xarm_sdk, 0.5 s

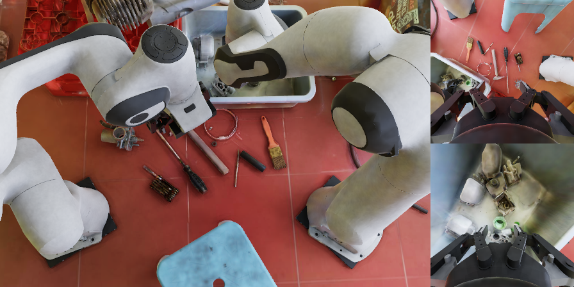R 402 -88 101, -1 -1 -100, -82 -57 1, 63. L 176 65 305, 0 -1 -100, -54 84 -1, 85. Camera -138 11 1185, 28 -3 -96, -1 -100 2
right.set_servo_cartesian([401.6, -87.6, 100.6, 179.6, -0.1, -55.5])
right.set_gripper_position(628)
left.set_servo_cartesian([175.7, 65.5, 305.1, -179.6, -0.6, -147.2])
left.set_gripper_position(849)

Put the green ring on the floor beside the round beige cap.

right.set_servo_cartesian([401.8, -79.2, 88.5, 179.9, 0.1, -55.7])
